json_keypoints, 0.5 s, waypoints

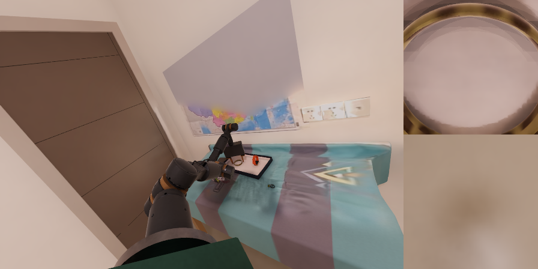R 515 -419 -253, 54 1 -84, -2 -100 -2, 72. L 464 889 20, 1 0 -100, 84 -54 1, 72. Base. Head 77 37. Camera 200 39 609, 11 94 -31, 90 -23 -38
{"right": {"points": [450.7, -419.4, -151.9, 516.3, -372.8, -252.1, 514.2, -464.8, -254.1]}, "left": {"points": [462.8, 888.4, 139.7, 503.1, 864.0, 20.1, 425.5, 913.4, 19.3]}, "base": [0.0, 0.0, 0.000], "head": [1.343, 0.645]}

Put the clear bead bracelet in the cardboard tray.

{"right": {"points": [450.6, -419.5, -152.0, 516.3, -372.8, -252.1, 514.2, -464.7, -254.1]}, "left": {"points": [415.5, 866.1, 185.6, 444.8, 859.5, 65.7, 387.6, 874.4, 65.5]}, "base": [0.0, 0.0, -0.002]}
